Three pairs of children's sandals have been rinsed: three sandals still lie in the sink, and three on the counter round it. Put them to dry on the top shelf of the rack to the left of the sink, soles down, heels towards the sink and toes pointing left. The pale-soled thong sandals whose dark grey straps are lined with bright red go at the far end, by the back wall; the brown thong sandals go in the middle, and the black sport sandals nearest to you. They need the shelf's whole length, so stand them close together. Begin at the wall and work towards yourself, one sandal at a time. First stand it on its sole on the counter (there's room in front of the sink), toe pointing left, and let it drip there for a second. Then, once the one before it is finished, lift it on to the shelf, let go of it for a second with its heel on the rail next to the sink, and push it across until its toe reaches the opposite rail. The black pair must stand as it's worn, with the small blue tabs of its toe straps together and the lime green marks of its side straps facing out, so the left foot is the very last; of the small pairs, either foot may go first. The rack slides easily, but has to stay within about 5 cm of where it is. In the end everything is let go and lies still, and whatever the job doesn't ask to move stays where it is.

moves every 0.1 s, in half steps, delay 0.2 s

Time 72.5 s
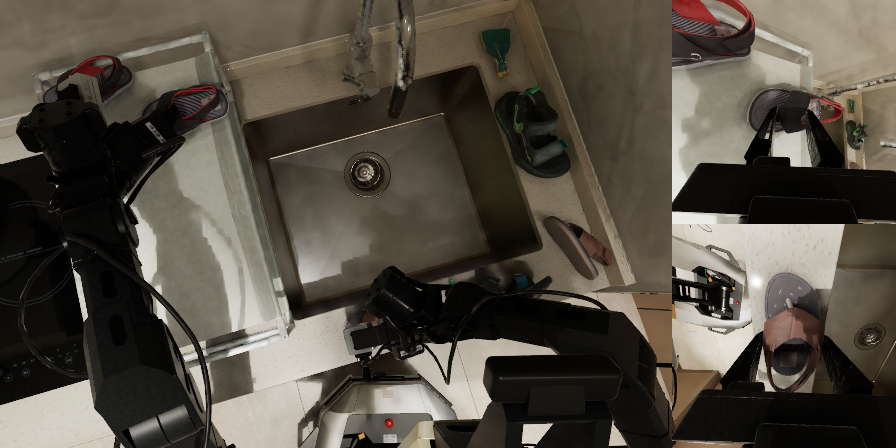C581 R526705235472596493475500597071 L444653313520561577585450518034

hold
hold
hold
R500500500500500500525 L498500499500500500540
R500500500500500500525 L498500499500500500540
R499500502500500500520 L498500499500500500540
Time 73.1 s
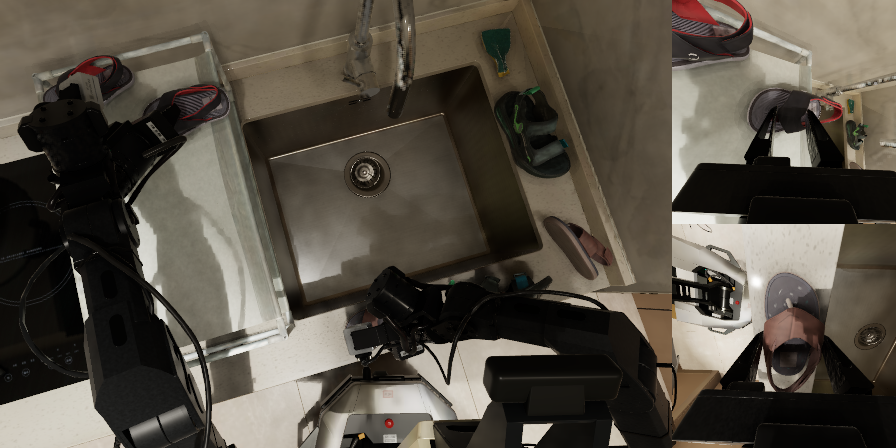C581 R526705235472596493475500597073 L445653313520561577585450518037

L498498499500500500534
R505478504 L492490488500498500519
R511456505 L490480477500500500508
R523436514501506503500 L489472468
R533428520502512505500 L490464466503498503500
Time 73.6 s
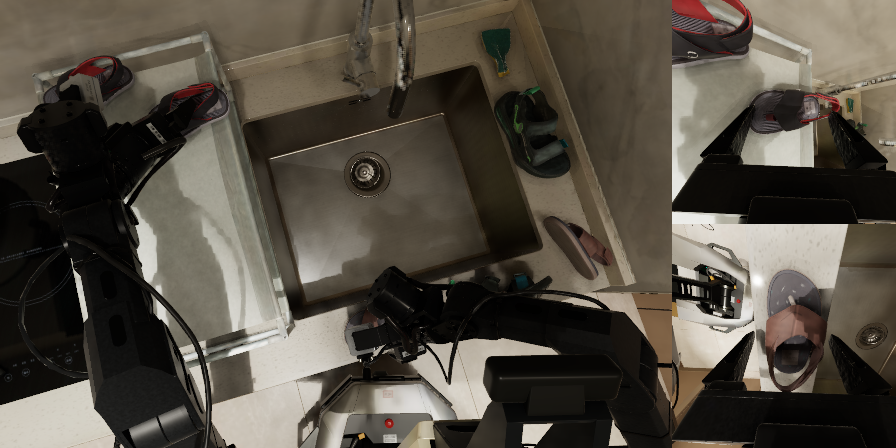C581 R527704234473596492474501597094 L444652312521561576584449517093

R527448518502508505500 L494472474
R538464522500512504500 L498478484503500508500
R553472528500520504500 L499482491504500510500
R565470537500526504500 L501484492505498509500
R565466542503528510500 L506486496506498511500
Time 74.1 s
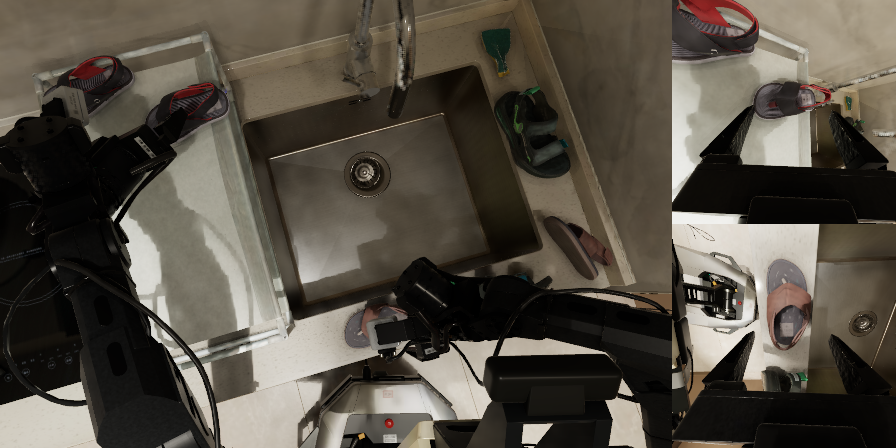C581 R534692238469595495482500598094 L443647307519561577586451517094

R567472543504528510500 L508486501508498516500
R567480538503526508500 L511486505509500515500
R565480537503526510500 L514488508509500515500
R567482538503528510500 L515490511509500519500
R562486534503526508500 L517492511508500516500
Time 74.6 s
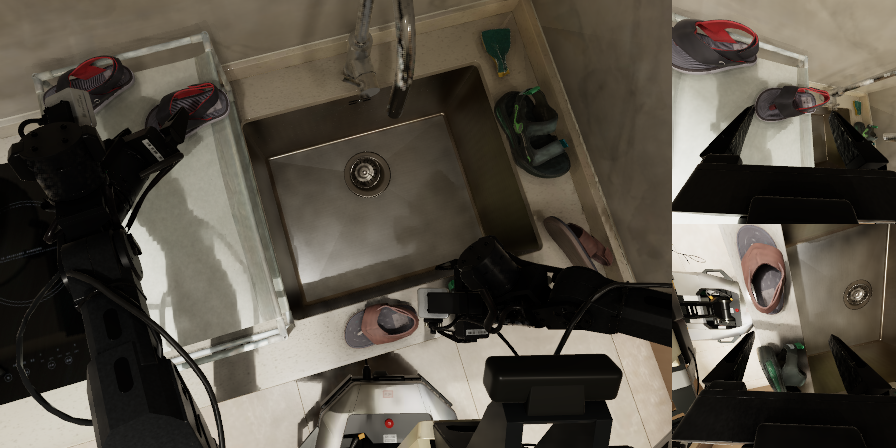C581 R549686247462593503503498600094 L443645307510558581590460517094

R562488534505526509500 L516494513510500517500
R566488534504528510500 L515496515511498520500
R563490530505526509500 L516498513509498515500
R563490530506526507500 L518498514509500515500
R568492530505528509500 L517498516509498519500
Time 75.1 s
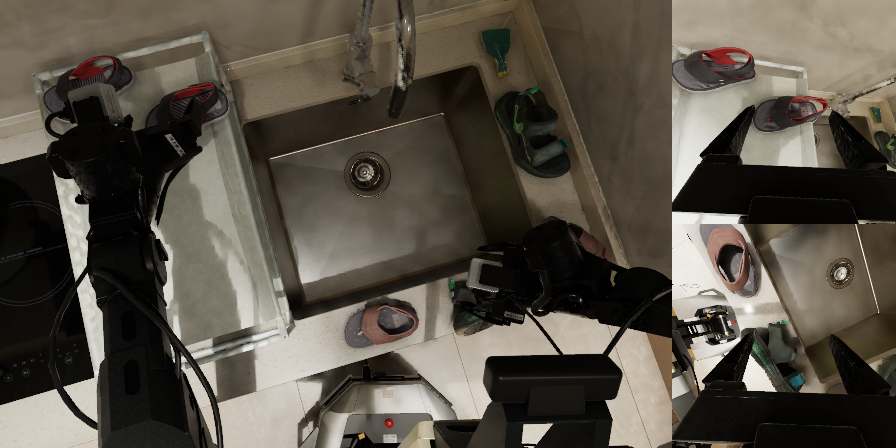C581 R564684255457589514525497597094 L446644311499551586595474517094

R560494527506526507500 L518500514509500515500
R563494526508526507500 L517502516509500515500
R567496525507528509500 L515504517509496519500
R562498523507526505500 L515504515507498516500
R563498521507526505500 L517510516507498516500
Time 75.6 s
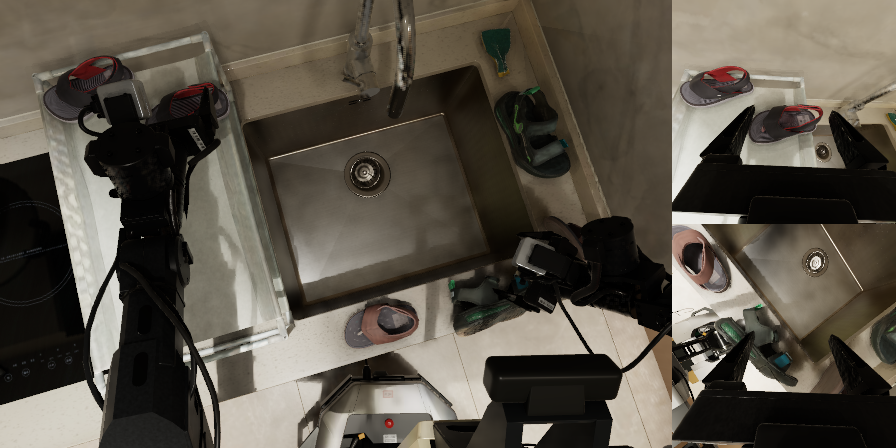C581 R578683261454584528546495589094 L449642315489542590598488517094

R567500521508528507500 L514510519508496518500
R561502519507524505500 L515514515505498515500
R563504515507524505500 L515516517505498515500
R565506516508526507500 L513514516507496516500
R565508511507526505500 L514516514505496515500
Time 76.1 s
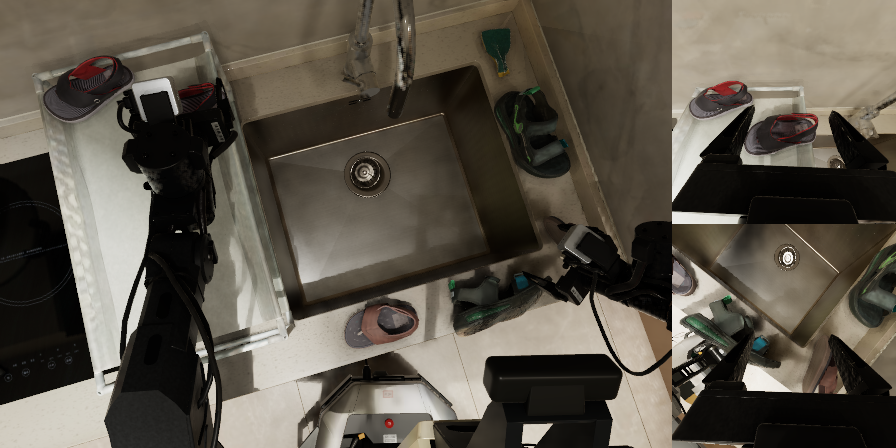C581 R593683266457580542564494577094 L452643319480533592598501520094

R538506507504516502500 L510516508501498509500
R531506504502512501500 L508512507501500507500
R531504504504512502500 L503508508503498510500
R533506503504512502500 L503510508503498508500
R527506502502510501500 L506512507501498507500
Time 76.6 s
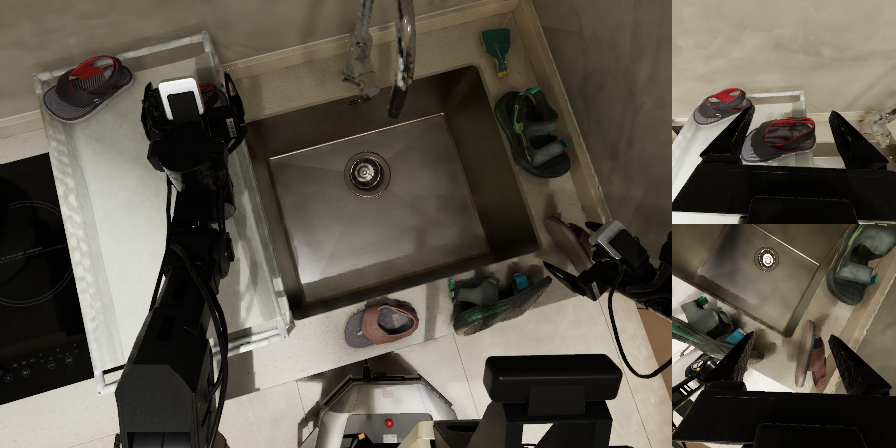C581 R603684268461576551575494566094 L454644321475526593597511523094

R523506503502508501500 L505510504
R521504502502508501500 L505508504500500504500
R519504501502508501500 L503506503
R519504501502506501500 L503508503500498504500
R518504503501506503500 L503508503
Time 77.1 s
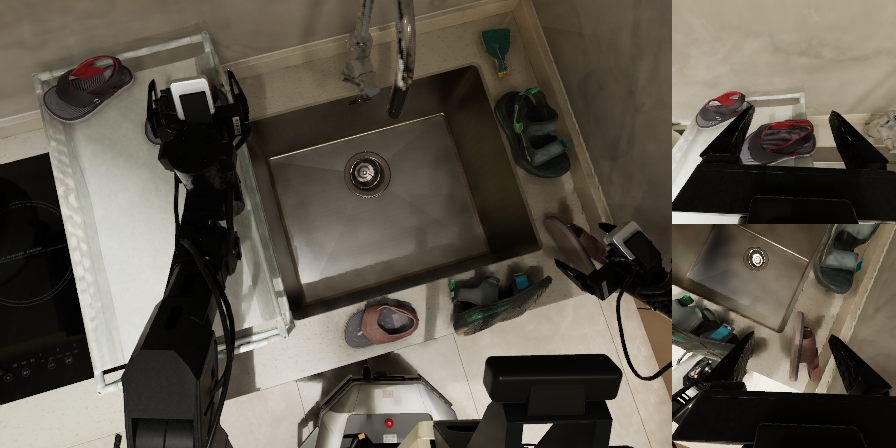C581 R609685269464575556579493561094 L455645322472523593596515525094

R514502502500506500500 L503508503
R508502501 L501506503
hold
hold
hold
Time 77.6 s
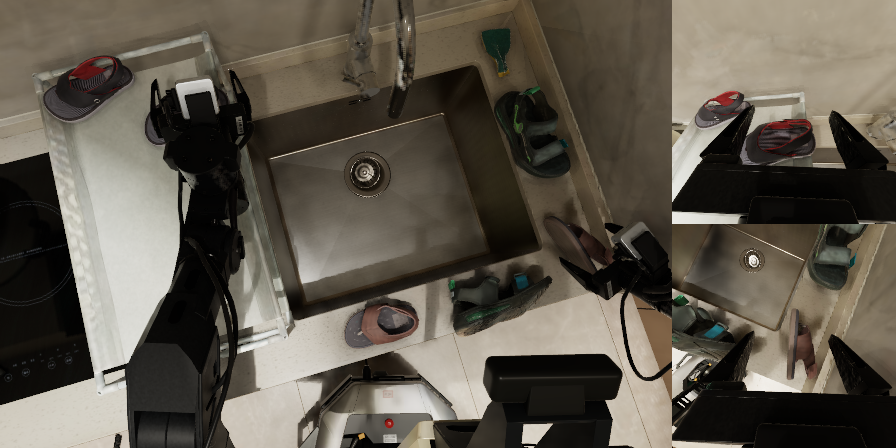C581 R611686269464574557581494559094 L455646323471522593595516526094

hold
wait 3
L490512503501500503500
L480526507
L465528501
L457526493
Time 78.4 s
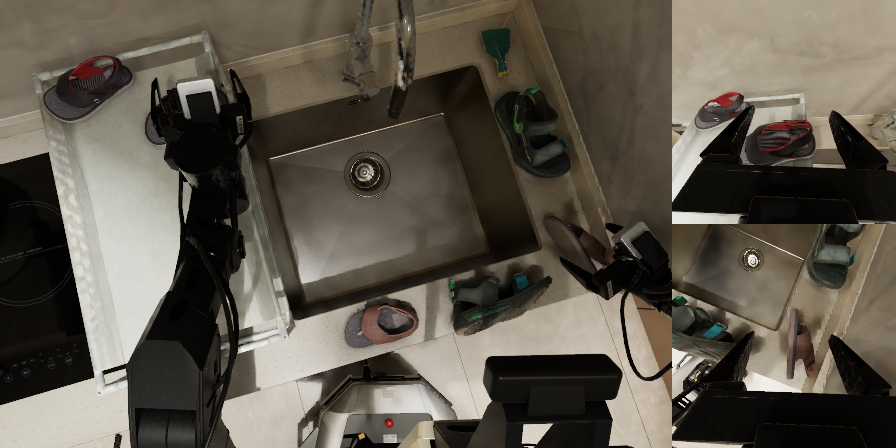C581 R611686269465574557581494558094 L455646323471521593595516526094

L452512480
L452502470
L453498468
L459496473
L468496478
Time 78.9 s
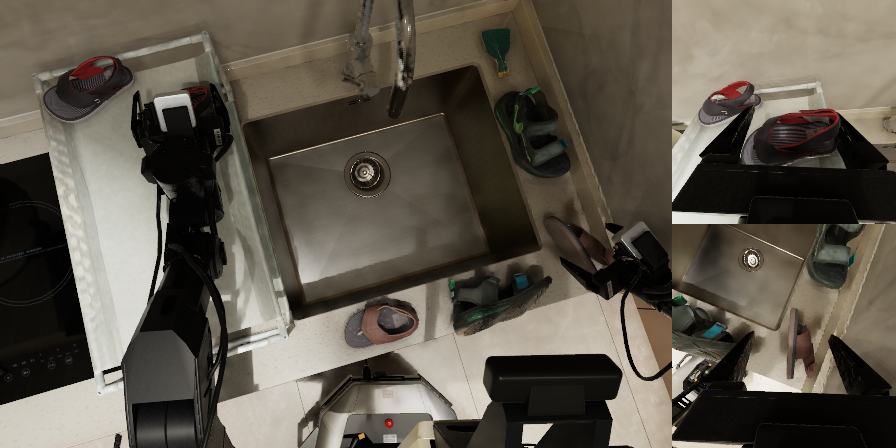C581 R611686269465574557581494558094 L446652320472523593595518524094

L480496485
L480496490
L480496490
L479496489
L480498490
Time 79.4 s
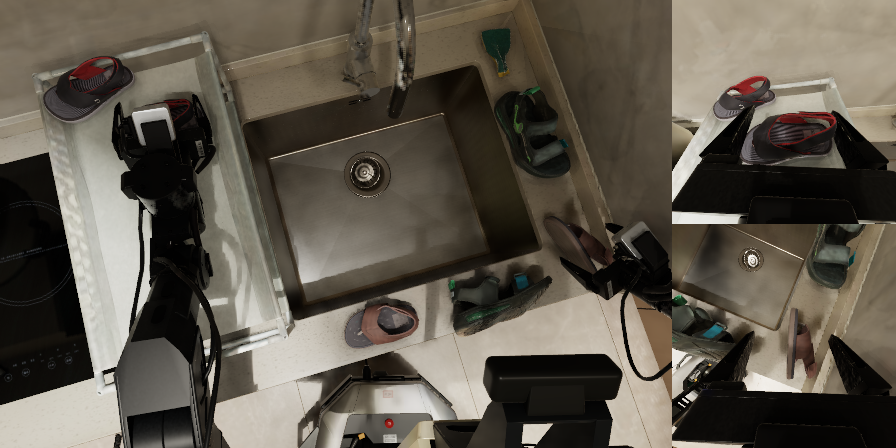C581 R611686269465574557581494558094 L440652317472522593595518525094

L481498492
L480498492
L484498491
L488498493
L493498495
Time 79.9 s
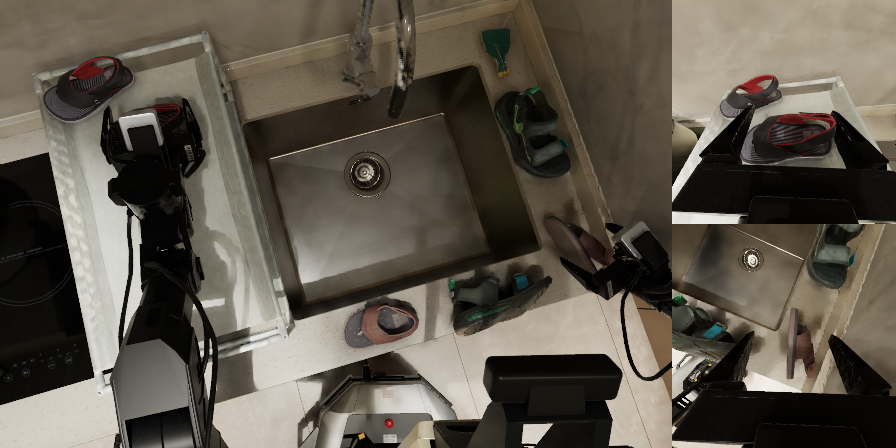C581 R611686269465574557581494558094 L437652315472522593595518525094

L494498498
L496498498
L496498498
L496496498
L496496498
L498496499
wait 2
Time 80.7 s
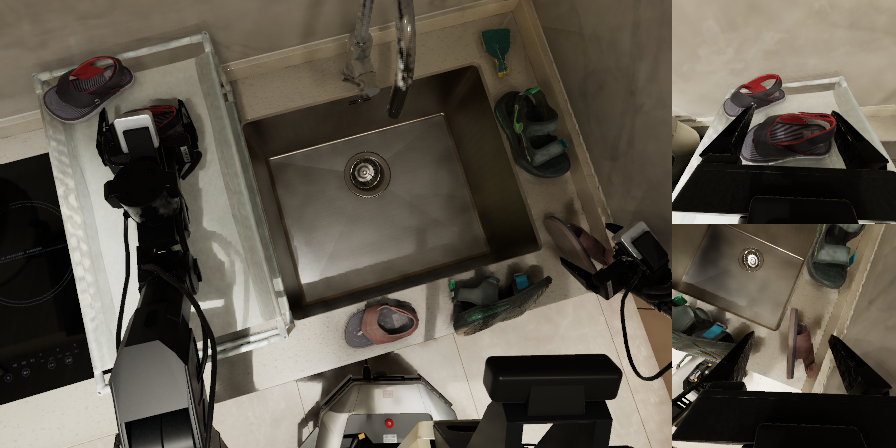C581 R611686269465574557581494558094 L436652315471522593595518525094

hold
L483500489
L464500477498498499500
L452502474
L456500480
L463502485
L476504490
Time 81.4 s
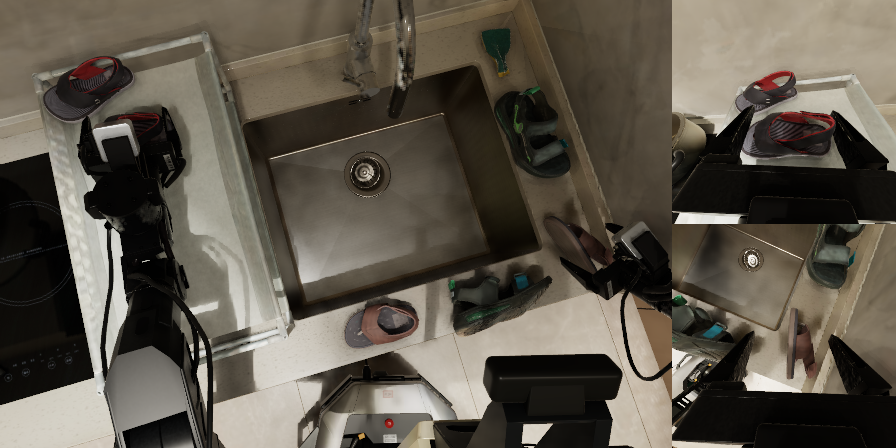C581 R611686269465574557581494558094 L429651311471523593595517526094

L481504494
L482504497
L479504498
L481504499
L481506499
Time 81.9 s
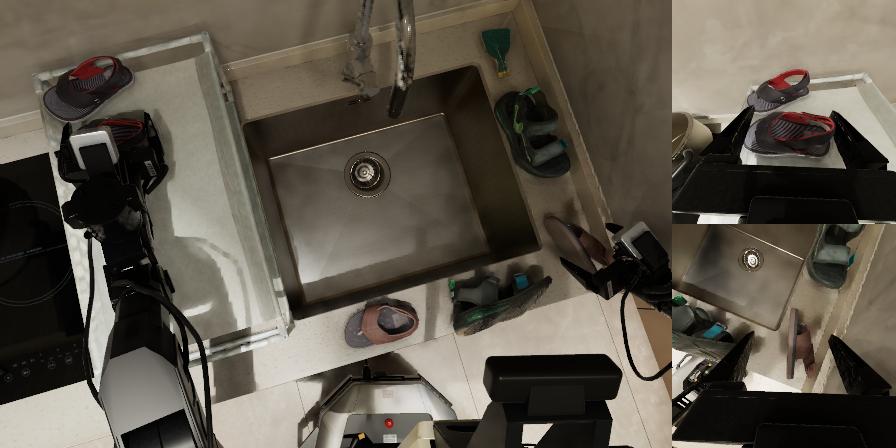C581 R611686269465574557581494558094 L424651309470522593595517526094

L481506499
L482506501
L487506501
L493506501
L497506501
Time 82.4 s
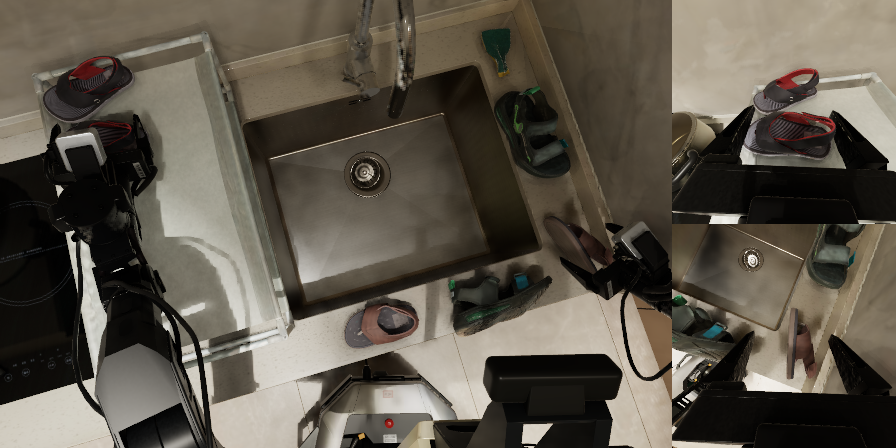C581 R611686269465574557581494558094 L420651309471523593595517526094

L499506502
L497504501
L499504502
L499504502
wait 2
L515498485
L527496470
L529492449492500494500
L529482439488500493500
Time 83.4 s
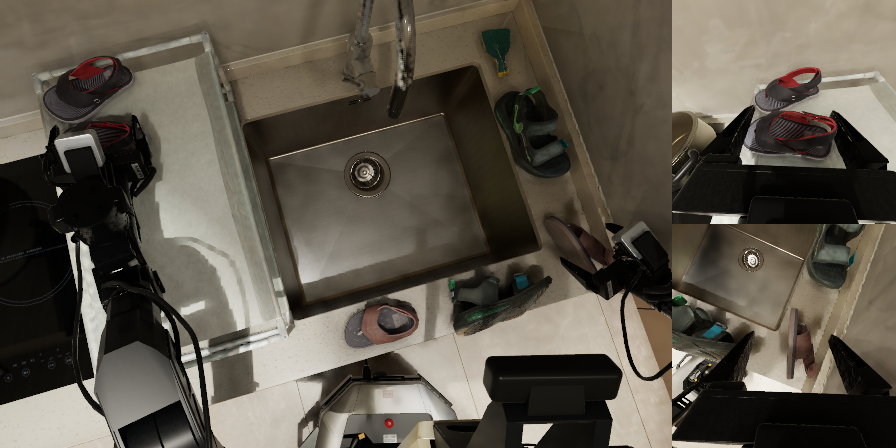C581 R611686269465574557581494558094 L420652308470523592595517527094

L511478437491498496500
L490484440493498497500
L465498453496500498500
L453510468
L462512482
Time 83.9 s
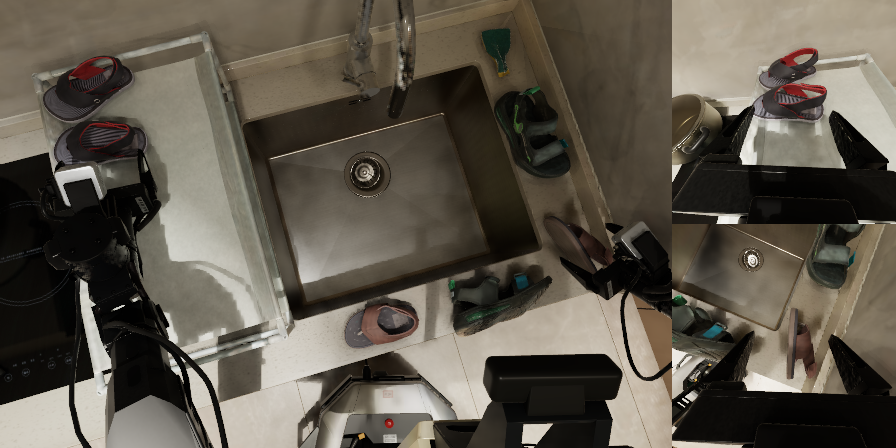C581 R611686269465574557581494558094 L422651295471532590595516525094

L467514497
L470510509
L471508512
L481506516
L488502519
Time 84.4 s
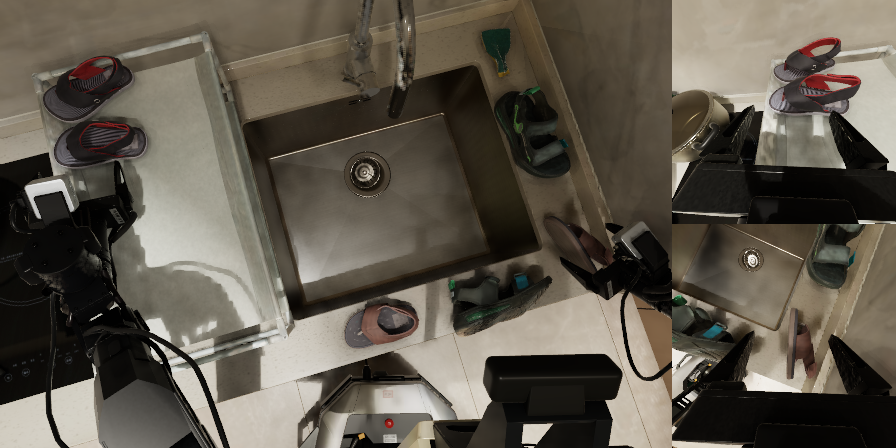C581 R611686269465574557581494558094 L414653293470533590595516526094

L494500519
L498502514
L497502512
L499504513
L498504514
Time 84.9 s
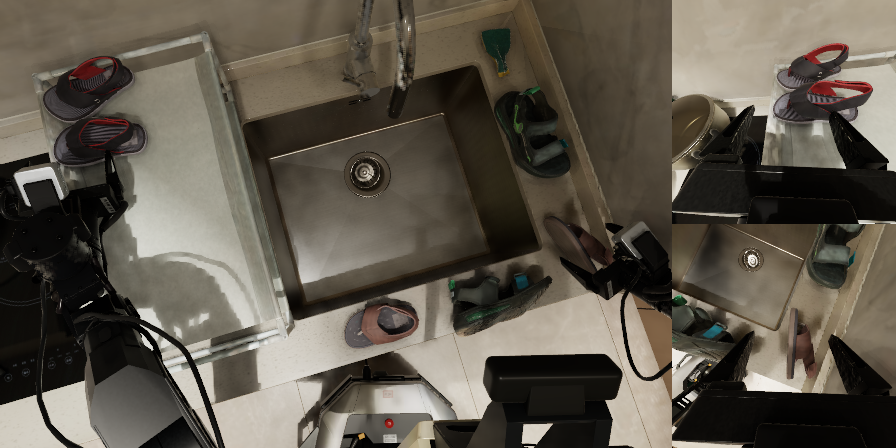C581 R611686269465574557581494558094 L411653296470532590595516526094

L499506513
L500506506
L501506503
L502506501
L502506501
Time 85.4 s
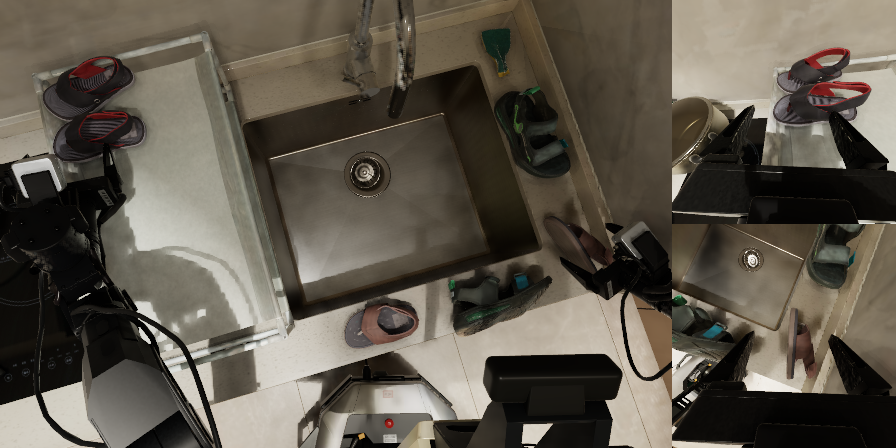C581 R611686269465574557581494558094 L410653299470532590595516526094

L502506501
L502504501
L502504501
hold
hold
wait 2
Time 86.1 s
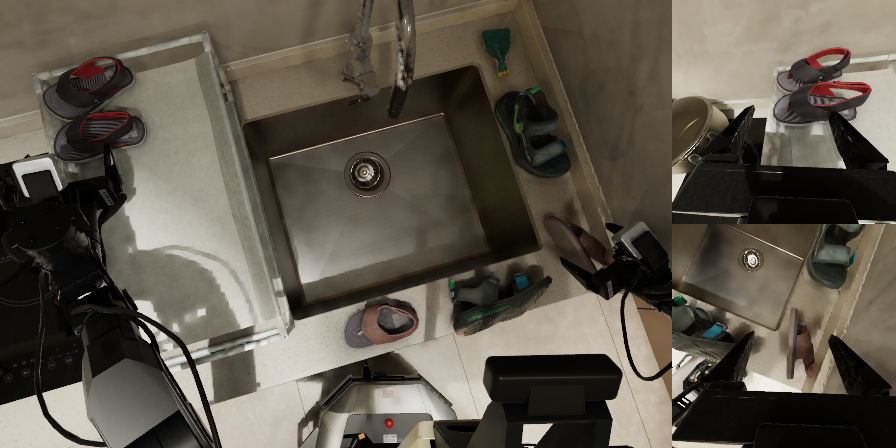C581 R611686269465574557581494558094 L410653299470532590595516526094

L503492486502500501460
L509480473502500501460
L521462470500498500471
L532442474502498501490
L555442477503500499500
L570452477502500496500
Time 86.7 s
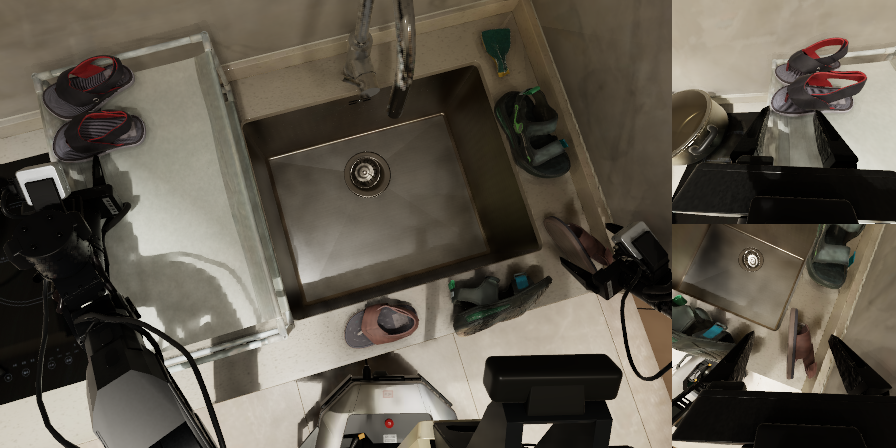C581 R611686269465574557581494558094 L413653295470536589595514526052

L571464479500502496500
L573470480499504493500
L577478480499502493500
L582480480499502493500
L555480488500504494500
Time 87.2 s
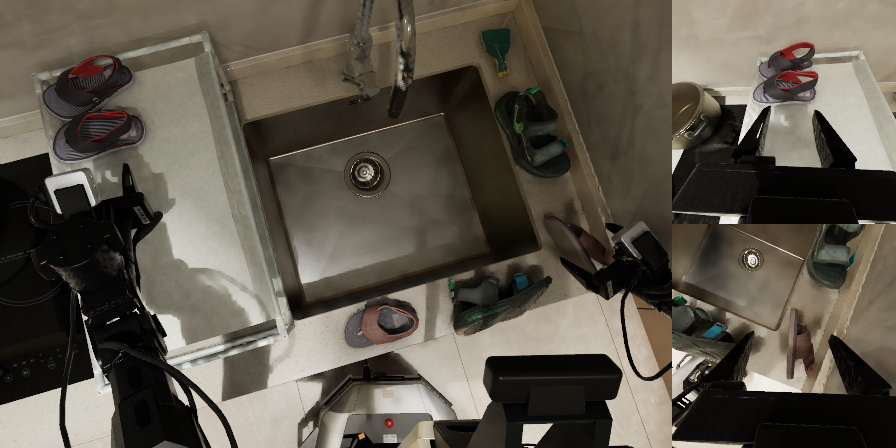C581 R611686269465574557581494558094 L427648290472541587596510526051

L553482487500504494500
L561488482499502493500
L579492481496506488500
L578488478496506488500
L577490475496506488500
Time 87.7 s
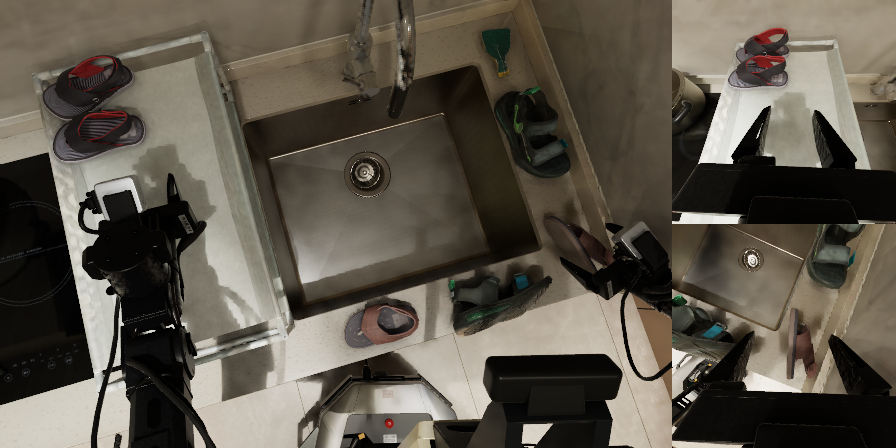C581 R611686269465574557581494558094 L443648287476547585597505525051

L567488480498506488500
L567490480498506488500
L570494477496506488500
L560494481498506488500
L558496479496506488500
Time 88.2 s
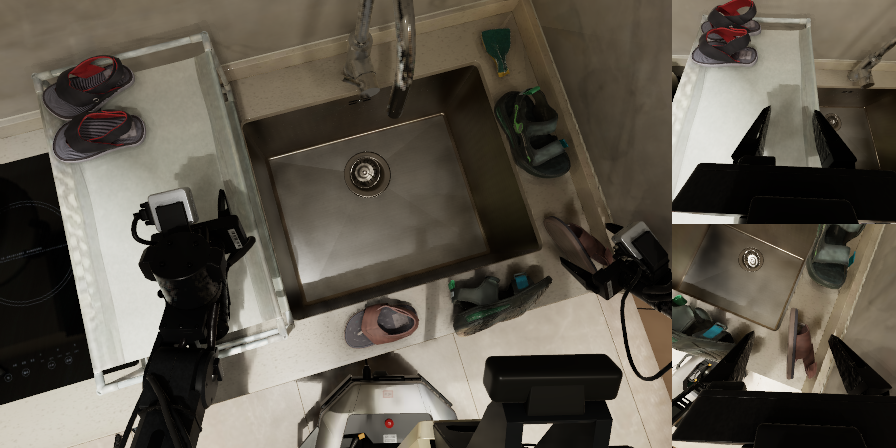C581 R611686269465574557581494558094 L460650281483555582597497522051

L564498476495506487500
L558498479496508490500
L557500478497506490500
L561504473495504487500
L560508475495506487500
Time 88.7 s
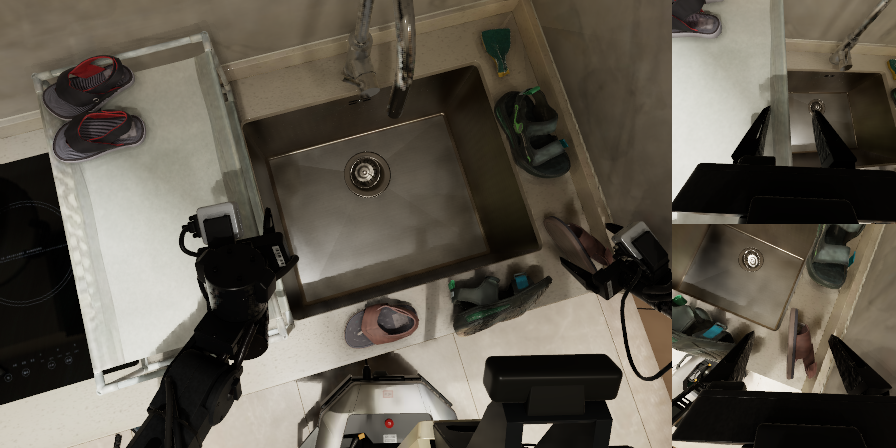C581 R611686269465574557581494558094 L475652276492561578598490518051

L559514472493506491500
L559520468491504490500
L565526464489506489500
L540516477494504493500
L537522474493504495500
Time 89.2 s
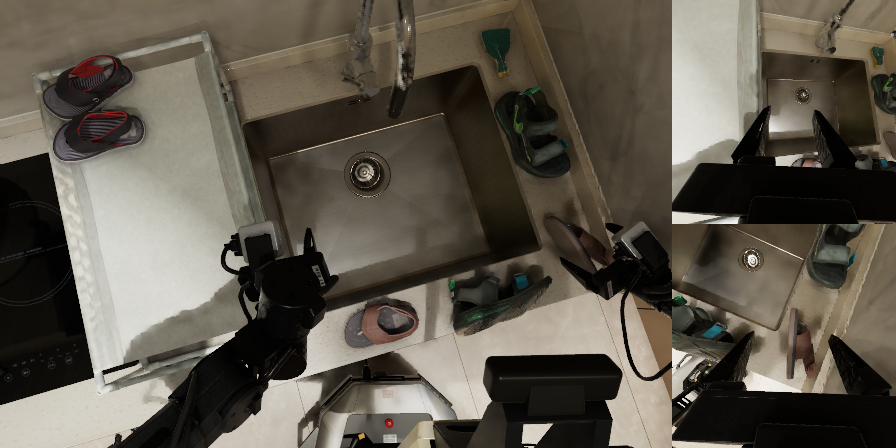C581 R611686269465574557581494558094 L489655269500567574597481517051

L540528465492500493500
L551536456490504494500
L533526472493504497500
L529528471493502497500
L533534462492498493500
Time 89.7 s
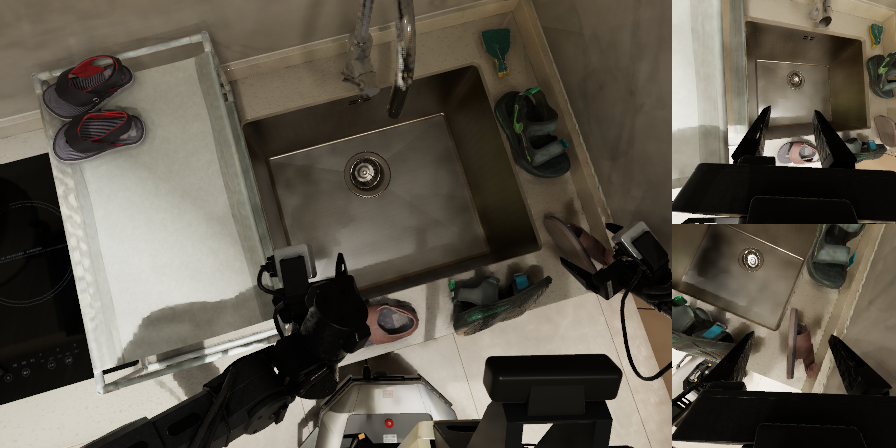C581 R611686269465574557581494558094 L500661261506572569596477516051

L540544454490502494500
L526530469493502497500
L521530470493502497500
L525538460492498494500
L529546451489500495500
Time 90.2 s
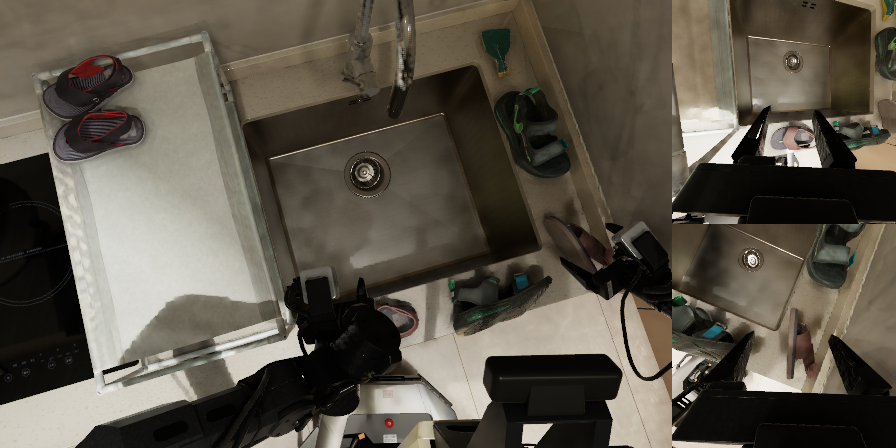C581 R611686269465574557581494558094 L507670252509577563595474517051

L520532467492502499500
L518532466493500497500
L520538456490498494500
L522544451489500495500
L515532467492500499500
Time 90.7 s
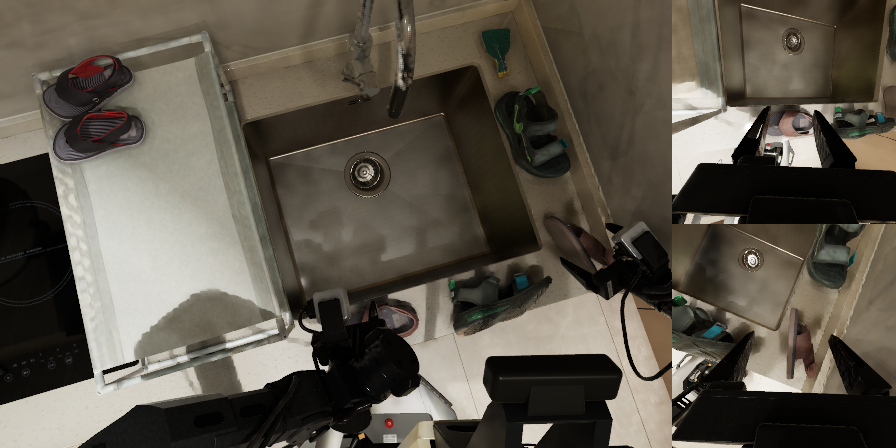C581 R611686269465574557581494558094 L513678242512581557594472521051

L511528472494500500500
L511524474494500498500
L511524474494500498500
L508518480
L506514485497500497500
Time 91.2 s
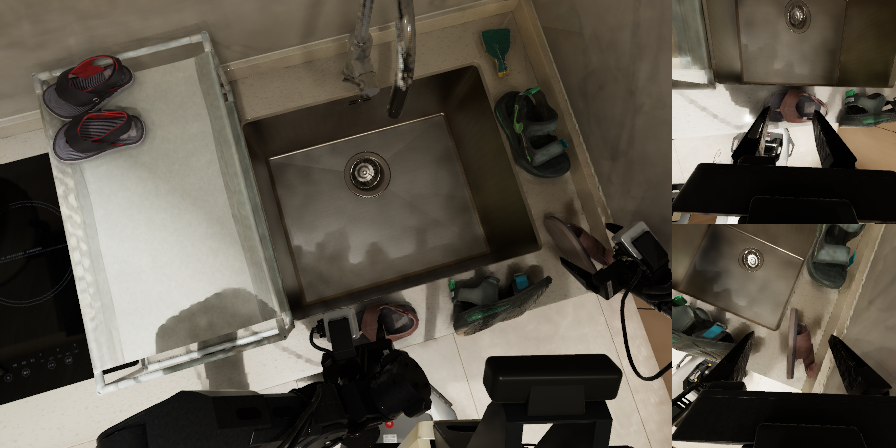C581 R611686269465574557581494558094 L516686234513585551593472523051

L505512489
L504508491497498497500
L504508491
L504508491496498498500
L504510491
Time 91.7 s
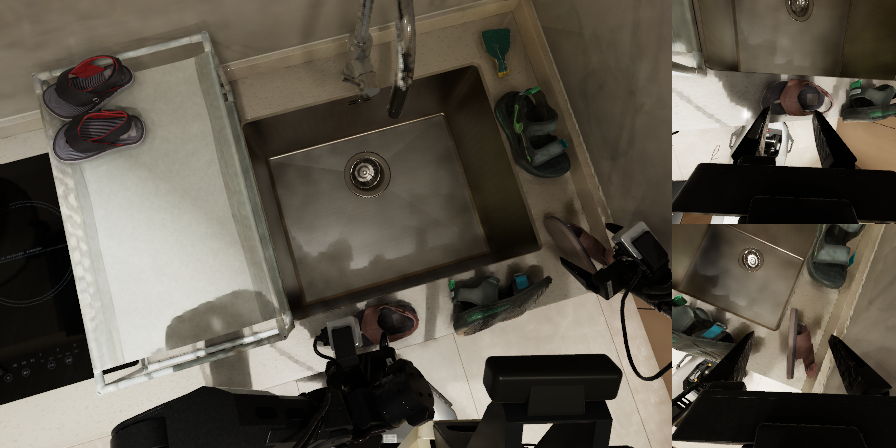C581 R611686269465574557581494558094 L518689230515586549593471523051

L504504495
hold
hold
L498498504
L498498504
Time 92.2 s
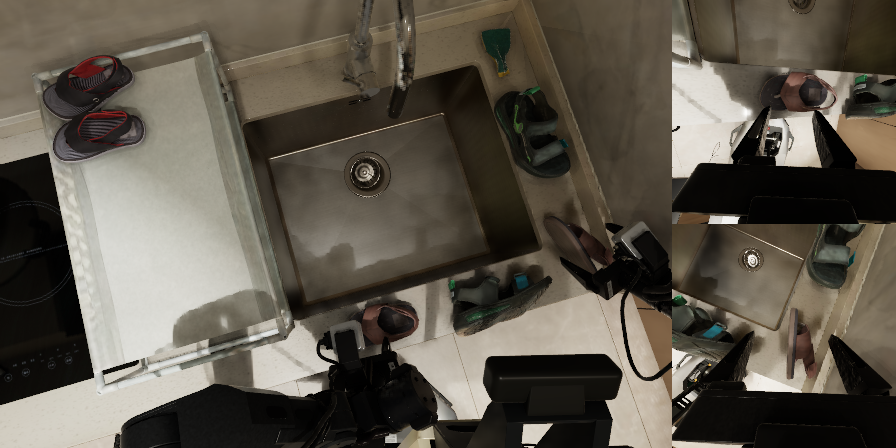C581 R611686269465574557581494558094 L519691228515587547593472524051

L498498504
hold
R500500500500500500460
R500500500500500500460
R500500500500500500460
R500500500500500500467
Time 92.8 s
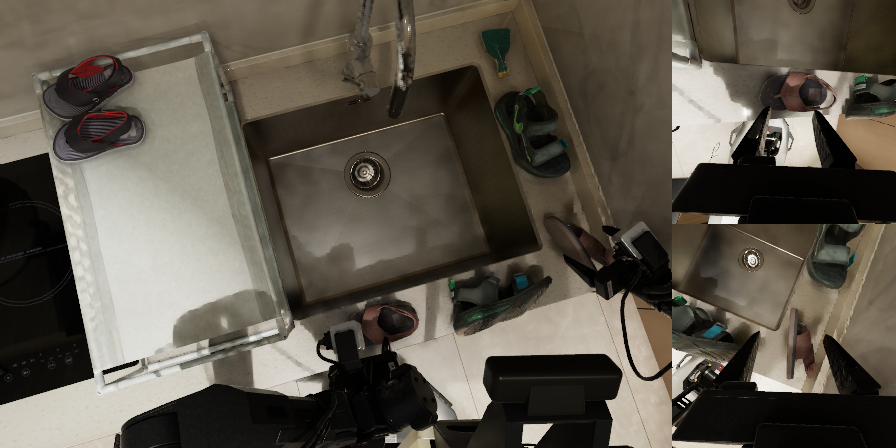C581 R611686269465574557581494558070 L519691228515587547593471524051

R495510511502502501480
R493520523503504499493
R488532523 L500510504501498498500
R483536521 L503520510
R485530522 L501534513498498499500
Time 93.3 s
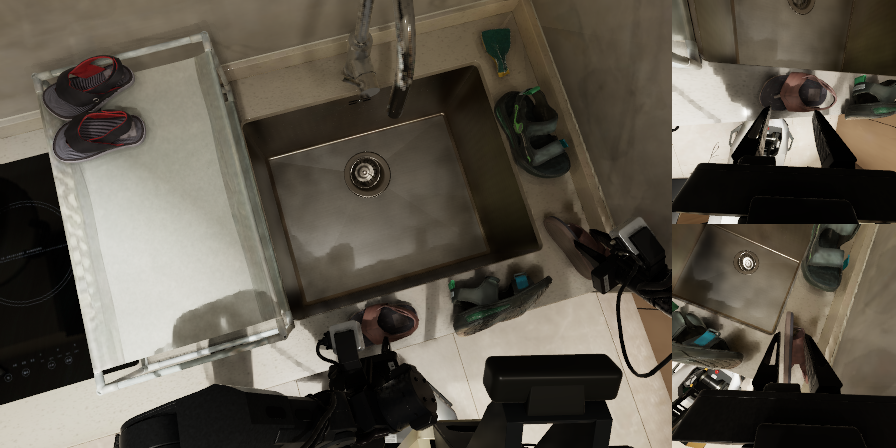C581 R611688272467573559582492556028 L519691228515586548592470524051

R485522520 L500538515
R489516517 L499536513499498502500
R492508510 L500524504
R493506508 L501520503
R493504508 L502520505
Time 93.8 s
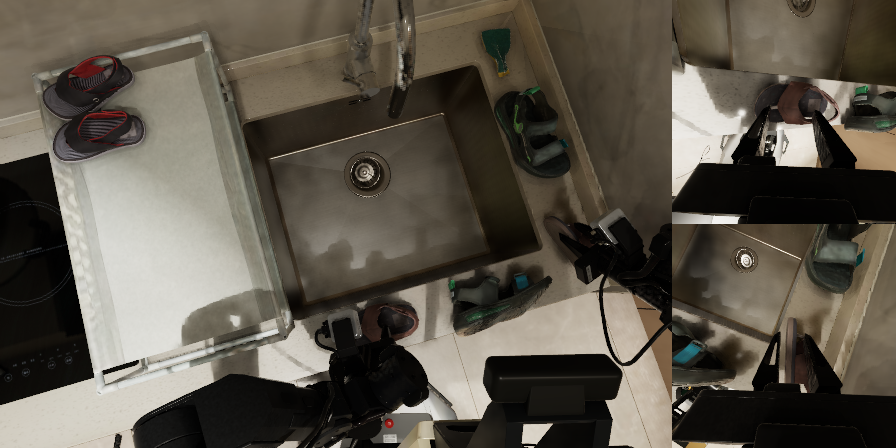C581 R609694275467574559582492556028 L520696232516586549591467527051

R492506510 L500520504
R494504510 L499520502
R494504508 L501518503
R494504508 L500518504
R494504508 L501518503
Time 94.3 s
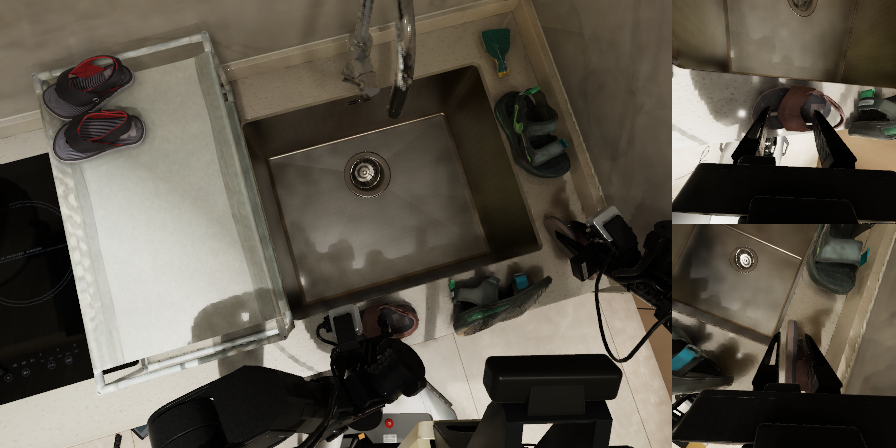C581 R608695277467574558582492556028 L520700234516586549591468527051

R495502507 L500512500
R496500505 L499508497
R494498504 L499504497
R494498504 L501504498
R497498503 L502504496
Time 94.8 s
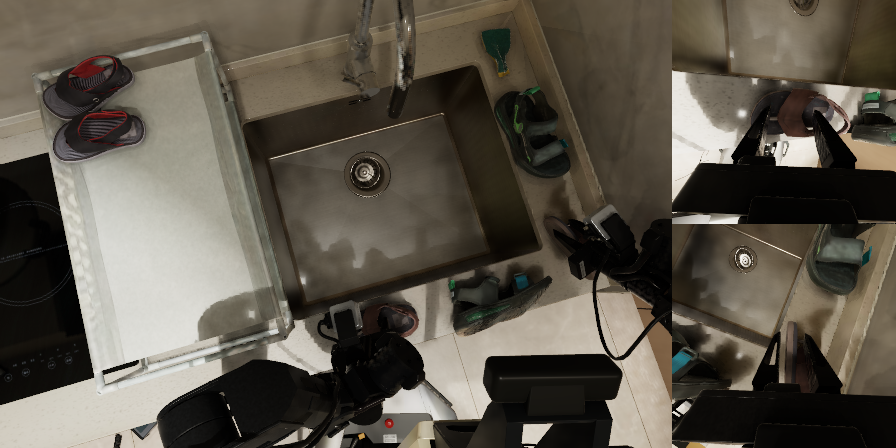C581 R608696277467574558582492556028 L521702235516586549591468527051

L502504496
hold
hold
hold
R500500500500500500472 L500500500500500500460
R500500500500500500472 L500500500500500500460
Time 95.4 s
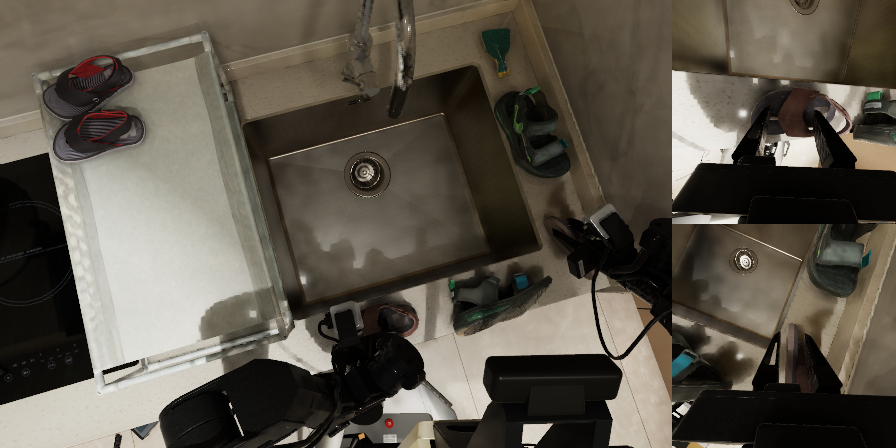C581 R607696278467574559582492556028 L521702235515586548591469527051

R500500500500500500486 L500500500500500500464
R502500501501500498490 L499498502500500500469
R502500501501500498490 L499498502500500500469
R502500501500500500490 L499498502501500498469
R502484501 L500486500
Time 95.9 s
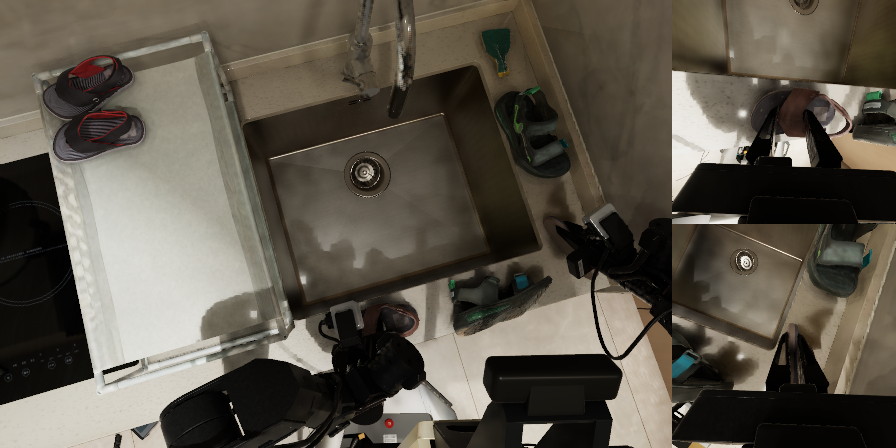C581 R607696278466574559583493556010 L521702235516586548591468527032

R502470501 L498474499
R498456499 L498454506
R495448502504498500491 L500438515
R480448501509492499491 L495428533505496493490
R463452496512486498491 L488426545505494493490
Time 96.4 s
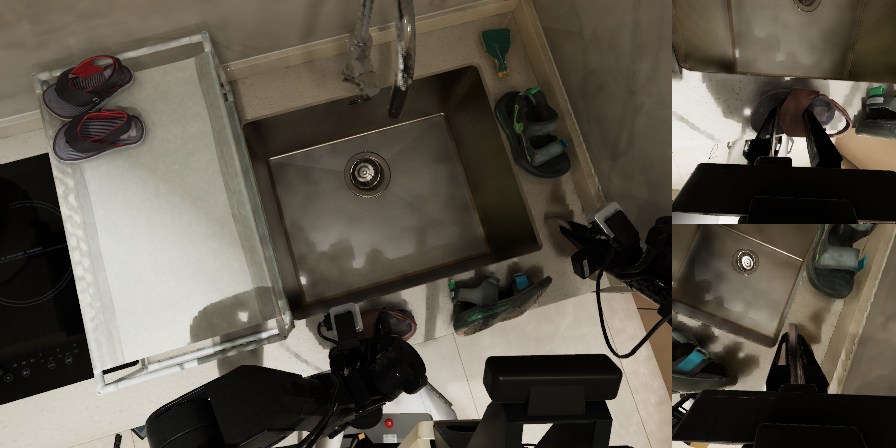C581 R607692277467575558582493556010 L519699234514588546593472525032

R460460492509484499491 L483432547503494493490
R454468492509480499491 L479436552503494493490
R451472493512478498491 L474436554505494493490
R448476490512478498491 L473434556505494493490
R448480490512478498491 L471436555505494493490
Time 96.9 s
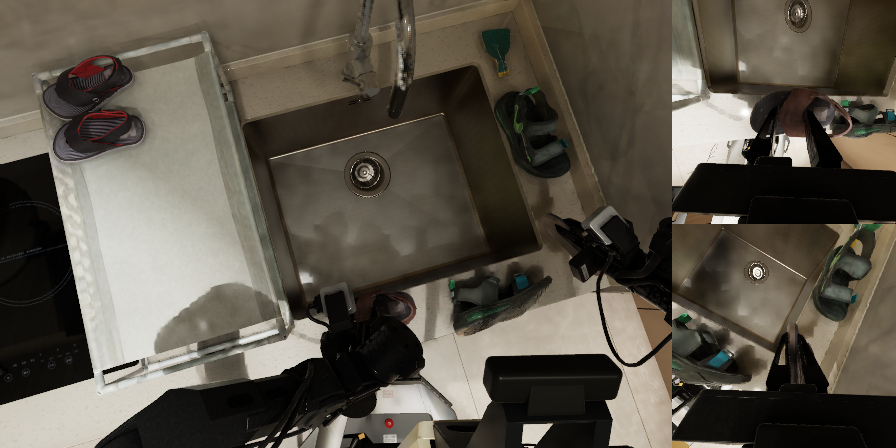C581 R599683276461571559574486566010 L516685242515587547592470526032

R447480491512476498491 L468436558504492495490
R448482490512478498491 L466438555504492495490
R448486490512478498491 L466440555506494496490
R445490486512476498491 L465440555506494496490
R447494487512478498491 L462442556506492496490
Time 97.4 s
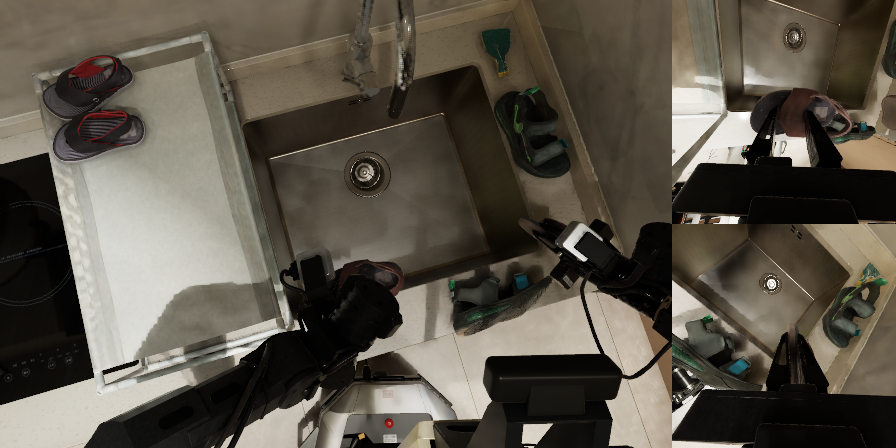C581 R587679274452567557559476577010 L509672254516586548591468528032

R446494484511478500491 L460442555506492496490
R445494482511478500491 L458444554506494496490
R445496482512478498491 L456446553506494496490
R444498479512476498491 L452448554507492499490
R445500475512476498491 L450450553507492499490
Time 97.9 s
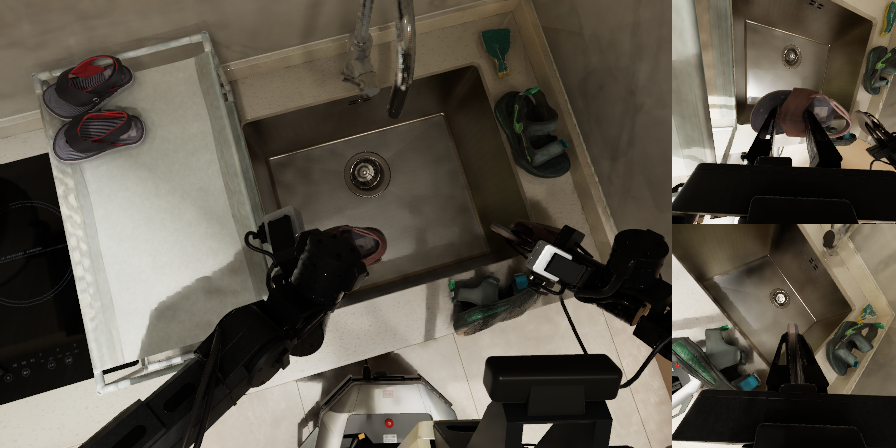C581 R574677271443562554542465584010 L500660265517585550589466529032

R445500475512478498491 L451454551507492499490
R442502472510478497491 L447462550506492502490
R439504469510476497491 L443466550506492502490
R441502469511476500491 L442470547506492502490
R438504466511478500491 L436476545507492505490
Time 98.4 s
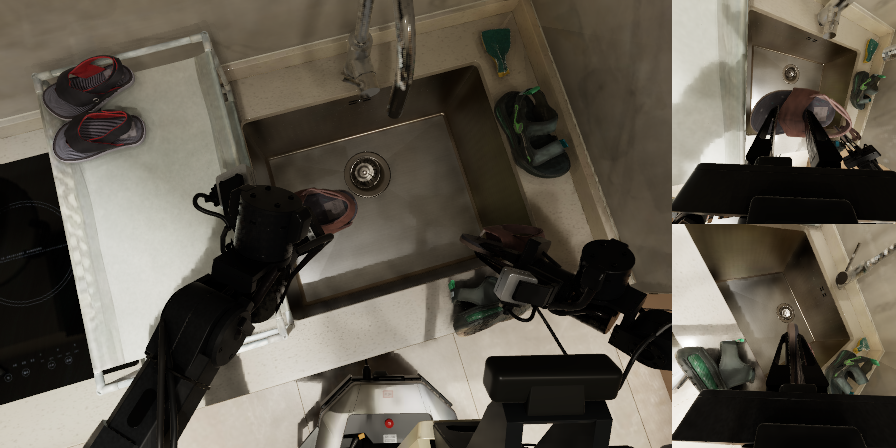C581 R561677265434558548523455586010 L488650276515583553588464531032

R436506461512476498491 L434480546507492505490
R439508458509476499491 L438484541505492504490
R441510459509478499491 L438488540505494504490
R440512456512478498491 L434492540505494504490
R440514452511478500491 L429494540505492504490
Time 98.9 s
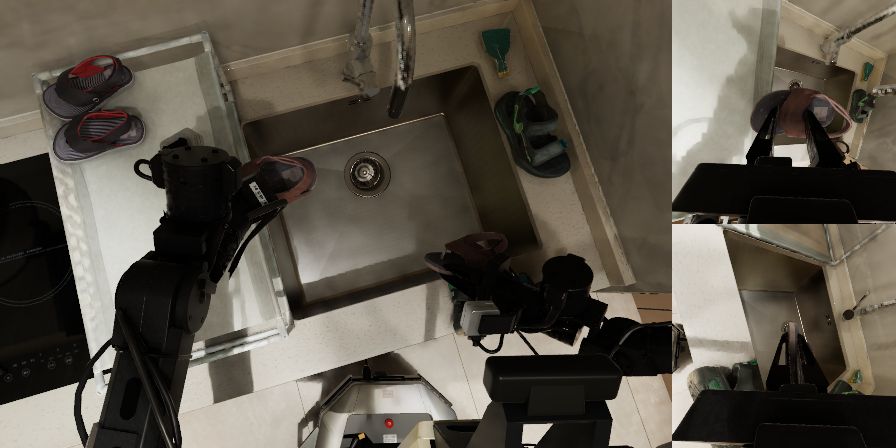C581 R547679257427555540505446584010 L474645286512582557587464533032

R443520449509478499491 L430498538505492504490
R446524443510478497491 L428504538505494504490
R447528439510478497491 L429506536505494504490
R455536436505480498491 L433514533505494504490
R464540440503484497491 L442520526503496503490
